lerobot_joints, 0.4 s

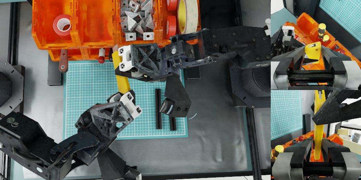R joints 3 -9 14 1 34 -89, -26 -2 310, -4 77 -64, 0 64 77, 12. L joints -29 14 -18 47 84 34, -88 -5 320, 56 -48 -67, -21 70 -68, 30. Camera -158 -29 810, 18 0 -98, -4 -100 -1
{"right_j1.pos": 3.0, "right_j2.pos": -9.2, "right_j3.pos": 14.1, "right_j4.pos": 0.9, "right_j5.pos": 34.4, "right_j6.pos": -88.5, "right_grip.pos": 21, "left_j1.pos": -28.6, "left_j2.pos": 14.2, "left_j3.pos": -18.0, "left_j4.pos": 46.7, "left_j5.pos": 83.8, "left_j6.pos": 34.2, "left_grip.pos": 54}

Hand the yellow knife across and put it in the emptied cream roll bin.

{"right_j1.pos": 3.1, "right_j2.pos": -9.2, "right_j3.pos": 14.2, "right_j4.pos": 0.6, "right_j5.pos": 34.3, "right_j6.pos": -88.1, "right_grip.pos": 49, "left_j1.pos": -28.5, "left_j2.pos": 14.1, "left_j3.pos": -18.0, "left_j4.pos": 46.3, "left_j5.pos": 83.8, "left_j6.pos": 34.0, "left_grip.pos": 0}
